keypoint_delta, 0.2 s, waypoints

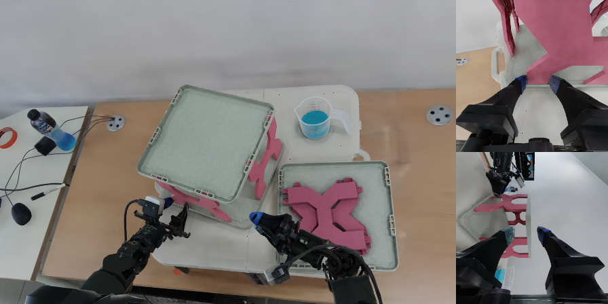R -136 809 281, -86 -1 51, 0 -100 -1, 40. L -359 950 394, 39 42 82, 90 0 -43, 41. Camera 993, -20 86 48, 97 23 0

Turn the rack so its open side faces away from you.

R500500500500504500500495500 L498500501460500519534499483
